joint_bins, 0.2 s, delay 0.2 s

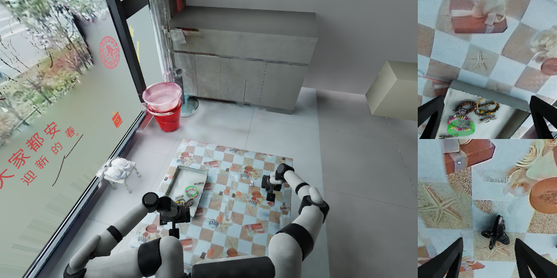R joints -51 41 -59 -57 -70 -47 -32, 494 -327 32, 15 -6 -99, 33 94 -1, 54. L joints -24 80 -32 -138 -36 -46 -77, 309 196 148, 2 4 -100, -2 100 4, 89. Camera -87 42 1148, 67 -3 -74, -9 -100 -3

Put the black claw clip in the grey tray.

130 125 131 133 123 128 131 157 128 128 128 128 128 128 128 253
